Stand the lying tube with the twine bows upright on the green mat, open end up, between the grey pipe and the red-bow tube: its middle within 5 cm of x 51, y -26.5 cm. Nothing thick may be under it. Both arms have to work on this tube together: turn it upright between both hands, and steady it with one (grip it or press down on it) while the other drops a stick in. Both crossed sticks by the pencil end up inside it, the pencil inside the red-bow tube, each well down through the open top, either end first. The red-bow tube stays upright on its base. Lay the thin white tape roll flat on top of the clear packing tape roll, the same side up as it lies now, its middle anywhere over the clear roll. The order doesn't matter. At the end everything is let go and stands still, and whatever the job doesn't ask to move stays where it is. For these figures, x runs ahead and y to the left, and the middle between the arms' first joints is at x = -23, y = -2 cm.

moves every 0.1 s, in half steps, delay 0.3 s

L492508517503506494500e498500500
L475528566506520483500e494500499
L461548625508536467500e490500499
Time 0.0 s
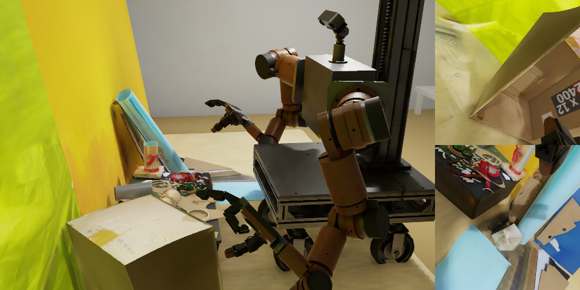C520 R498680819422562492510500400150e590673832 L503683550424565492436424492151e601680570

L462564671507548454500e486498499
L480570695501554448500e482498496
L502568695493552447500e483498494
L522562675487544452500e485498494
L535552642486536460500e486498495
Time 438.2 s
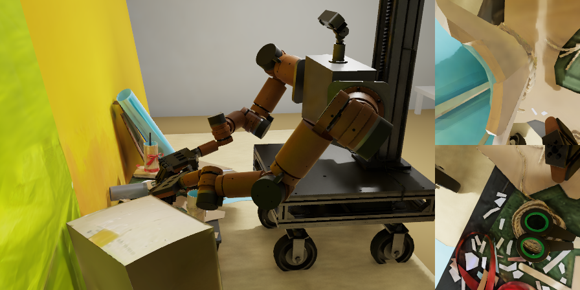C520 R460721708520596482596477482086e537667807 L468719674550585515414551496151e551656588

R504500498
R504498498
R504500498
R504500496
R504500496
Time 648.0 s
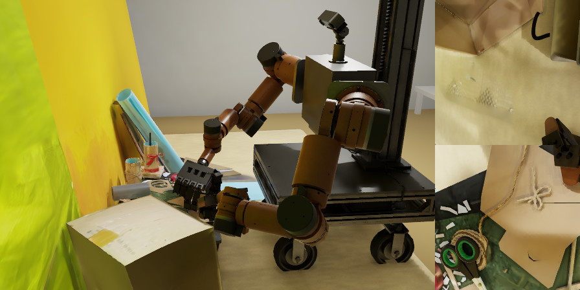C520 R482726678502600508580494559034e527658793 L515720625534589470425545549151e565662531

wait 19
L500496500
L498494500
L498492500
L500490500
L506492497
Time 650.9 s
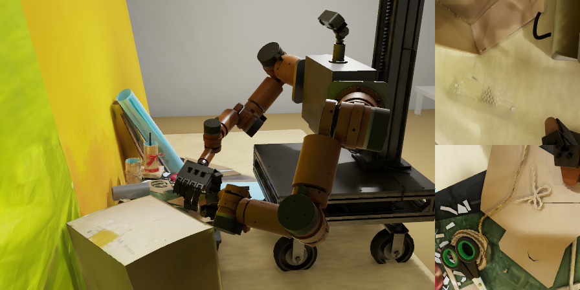C520 R482726678502600508580494559034e527658793 L516718624534589470425545549151e565661529

L507500495
L509500495
L506500497500498500500
L506500497
L506500497
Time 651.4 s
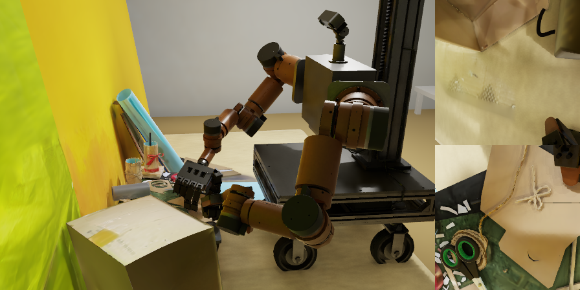C520 R482726678502600508580494559034e527658793 L519717622534589471424545547151e567660526

L504500498500498500500
L504500498
L504502496e497490488
L504500498e495488487
L504500498500498500500
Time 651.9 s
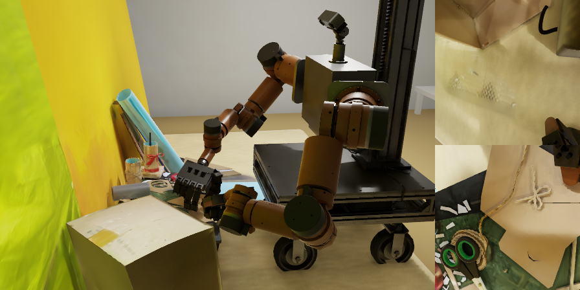C520 R482726678502600508580494559034e527658793 L521717621535589471423545546151e569660524

L504500498
L504500496
L504500496
L504500498
L504500498
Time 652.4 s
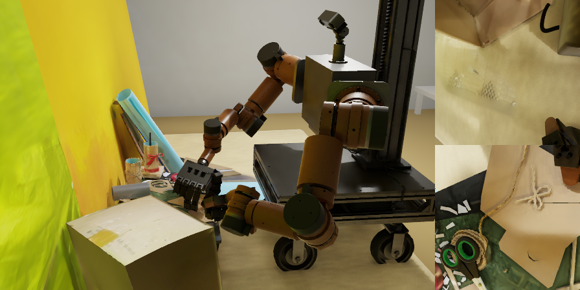C520 R482726678502600508580494559034e527658793 L522718621535589472423545545151e569658522

L504500498500498500500
hold
Le495490493
Le493490493
hold
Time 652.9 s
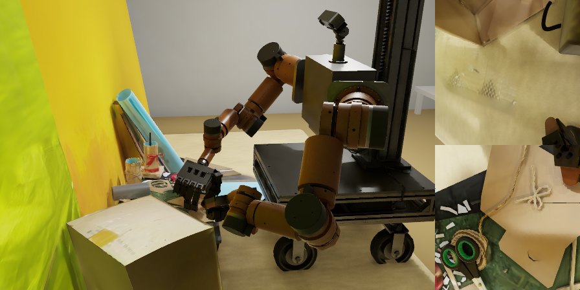C520 R482726678502600508580494559034e527658793 L523718620536589472422545544151e570658521

hold
hold
hold
hold
hold
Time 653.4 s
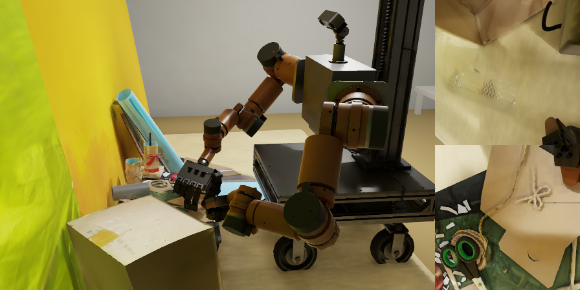C520 R482726678502600508580494559034e527658793 L523718620535589472422545544151e569657521

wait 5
R500496500 L500500498
R500492500
R500488500
R500484500
R498488500
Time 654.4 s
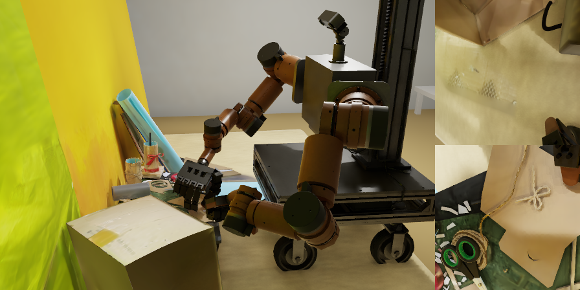C520 R482725678502600508580494559034e527657794 L523718620536589472422545544151e569657520

R500494496498498504500 L496502502
R503496490493496505500 L492502501500504500500
R505496488492496503500 L492500503e485494505
R505496488492498503500 L494500503500504498500e486492503
R505496488494498503500 L494500501
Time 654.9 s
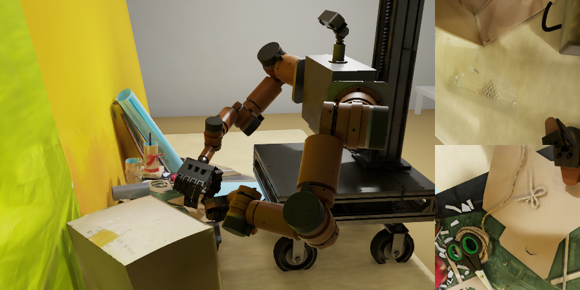C520 R482723678500600507580496560034e526657795 L522718620535589472422545545151e568657521

R505498490494498501500 L494500503502504500500
R503498494496498502500 L496500502
R505498492496498502500 L496500502
R503498492 L496502502500502500500
R503496494496498502500 L496502502
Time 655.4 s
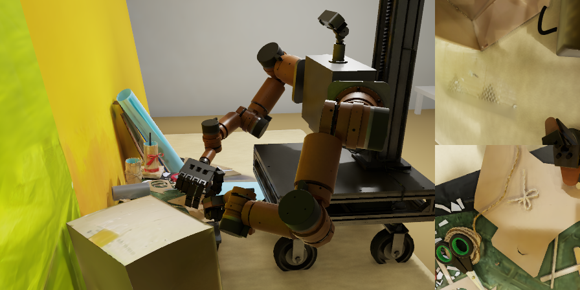C520 R483722675496600501578503562034e533662792 L521718621534589471424545548151e566656522

R500496496 L496500502500502500500
R503498494496498502500
R503498494 L498500502500502500500
R503498494498500500500e494496499 L498502502
R500498496498498502500e492496499 L496500502
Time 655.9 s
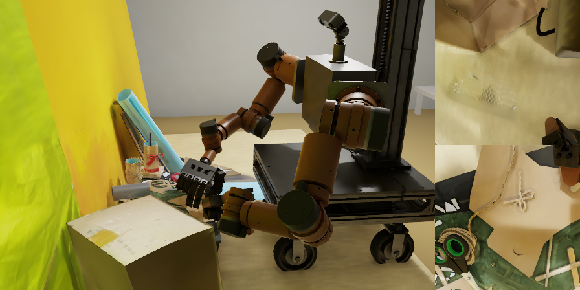C520 R483721674493600497577507564034e535663791 L519718621534589470425545549151e565657524

R500500498496498502500 L496500502500502500500e490494501
R500498496
R503498494498498502500 L498500500500502500500
R503498494 L496502500
R503498494496498502500 L496502502500502500500
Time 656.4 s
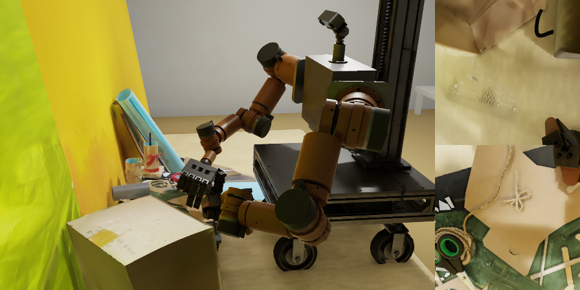C520 R484721673492599495576510565034e535663790 L519718621533589470426544550151e564657524

R500498496
hold
hold
hold
hold
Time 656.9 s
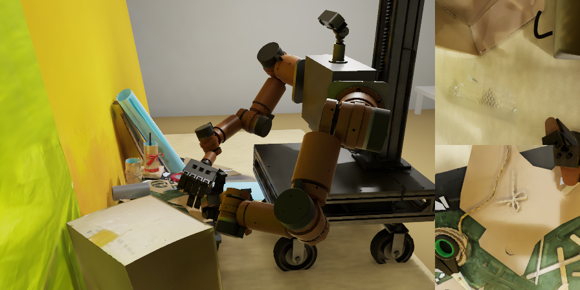C520 R484721672490599492574513566034e536663788 L518719622533589469426544551151e563657525

hold
L498502502500502500500
L498502502498504500500
L498502502
L498504500
hold
L500502500
L500504500
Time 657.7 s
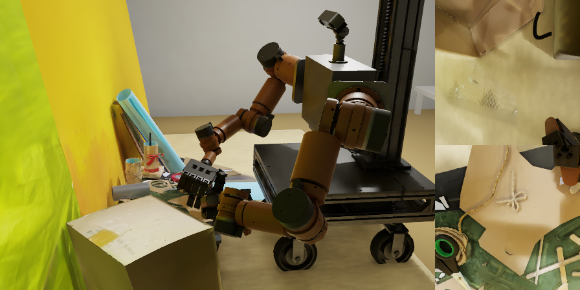C520 R484721671490599492574513566034e536663788 L518719622532589468428545552151e562657526

L500500500
L500500500
hold
hold
hold
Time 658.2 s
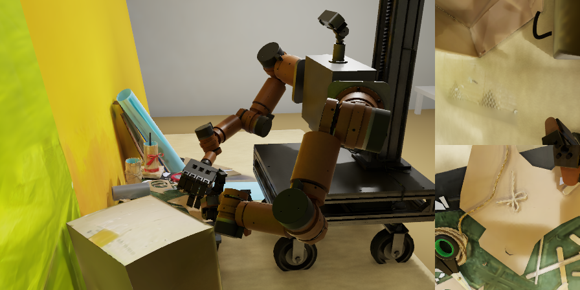C520 R484721671490599492574513566034e536663788 L518720622532589468428545552151e563657526

hold
R500500502 L500498500
R500498504 L502496500
R500498504 L502496500
R500500504 L500496500502498500500
L502498498
R500500504 L504500496
R500498504500502502500 L502500498
R500500504 L502500498
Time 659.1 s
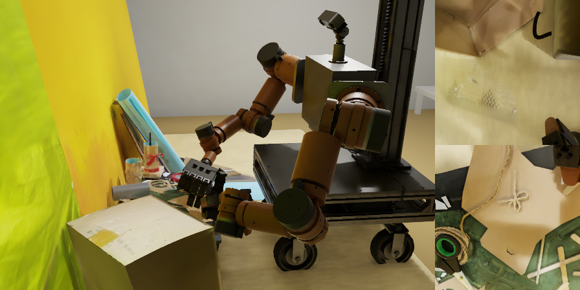C520 R484720672490599492574513566034e536663789 L518719622532589469427545552151e563657526

Re491496507 L502498498
R500498504e489494509 L502500498
R499500506
R499500506
hold
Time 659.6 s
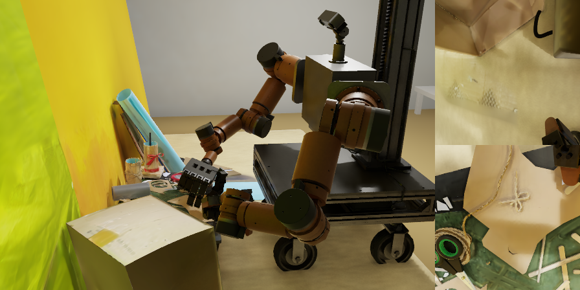C520 R484720673489599492575513565034e535664791 L519719621533589469427544552151e564657525

hold
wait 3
L500502500
L498504500
L500504500
L500504500
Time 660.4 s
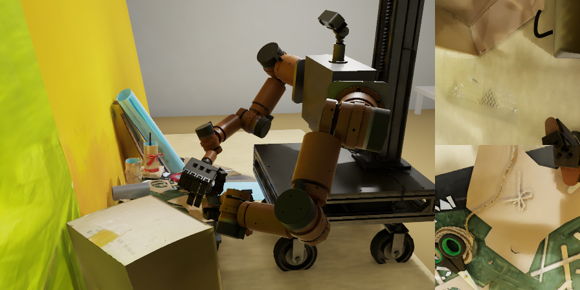C520 R484720674489599492575513565034e535664792 L519719621532589469427544552151e564657525

hold
L500502500
L500504500
L500500500
L500500500
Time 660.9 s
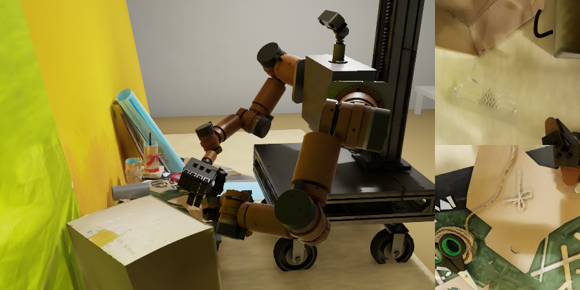C520 R484720674489599492575513565034e535664792 L518720621532589469427544552151e564657525

hold
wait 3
L498500502
L498500504
hold
L498500502
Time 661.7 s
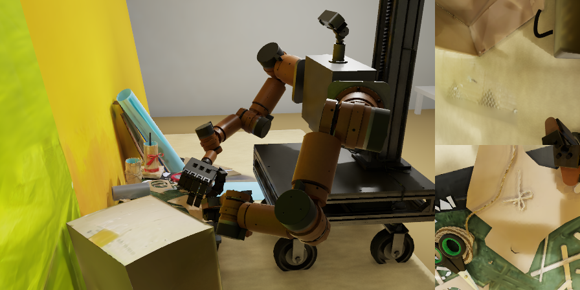C520 R484720674489599492575513565034e535664792 L518720621532589469427544552151e564657525

L498500504
hold
L498500502
L498500502
hold
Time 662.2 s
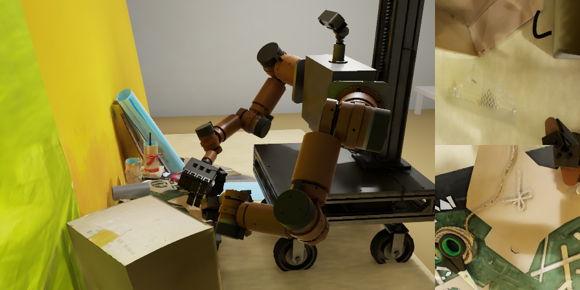C520 R484720674489599492575513565034e535664792 L518720622532589469427544552151e563657526

L498500502
L498502504
hold
hold
hold
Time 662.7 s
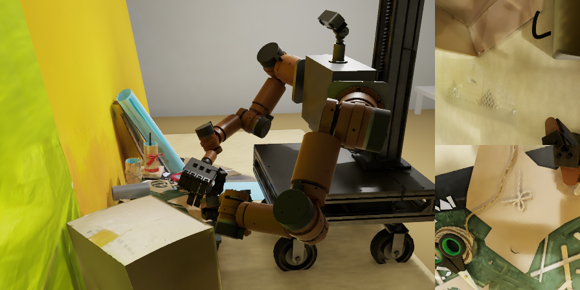C520 R484720674489599492575513565034e535664792 L517720622533589469427544552151e563657527

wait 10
L502500498
hold
hold
hold
hold
hold
L500496498
L500492498
L500494498
L500498496
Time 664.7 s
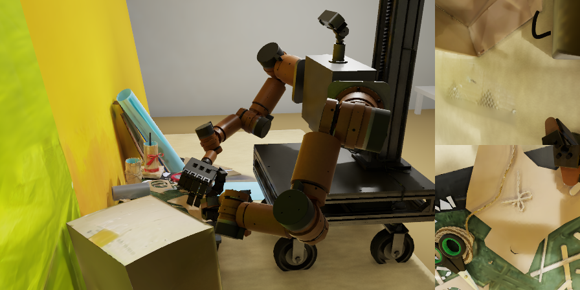C520 R484720674489599492575513565034e535664792 L518720622533589469427544552151e563658527

L502498496
hold
L500500500
L500502500
hold
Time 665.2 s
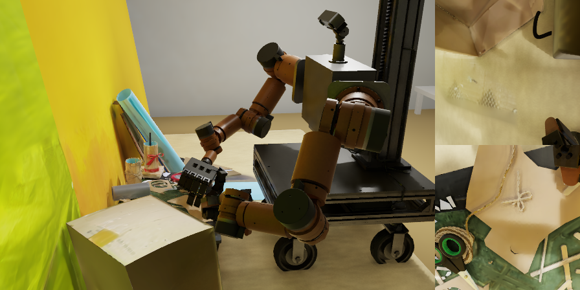C520 R484720674489599492575513565034e535664792 L518719622533589469427544552151e563657526

hold
hold
hold
L500502500
L498504500
L498504500
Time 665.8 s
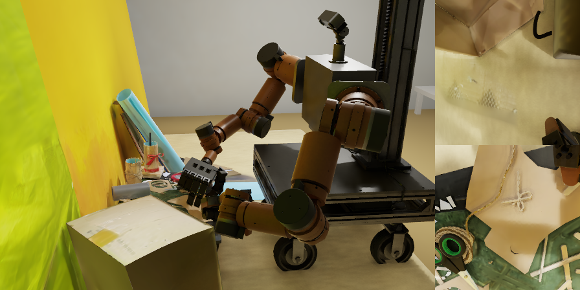C520 R484720674489599492575513565034e535664792 L518719622533589469427544552151e563657526

L500502500
L502502500
L500504500
hold
hold
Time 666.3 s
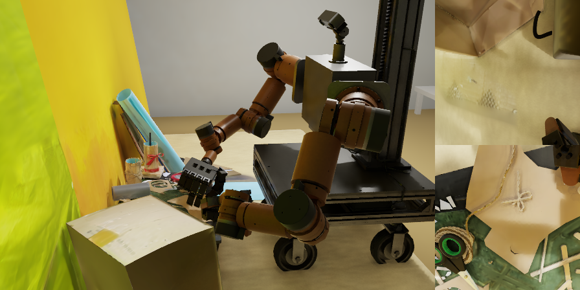C520 R484720674489599492575513565034e535664792 L518720622533589469427544552151e563657526

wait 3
R498500498502500498500
R496502496504500496500
R496502496506500497500
R496502496506500497500
R496500496506500497500
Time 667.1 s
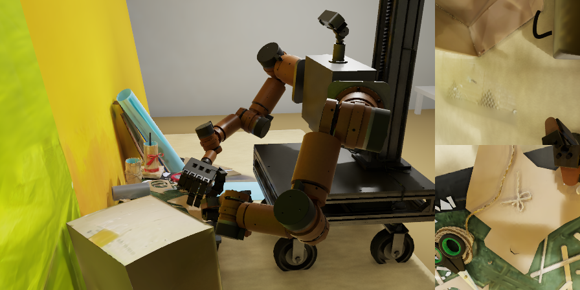C520 R484720674490599493575512565034e534663792 L518720622532589469427544552151e564657526

R498502498506500497500
R498504500506500497500
R500504500506500497500
R498504500506498497500
hold
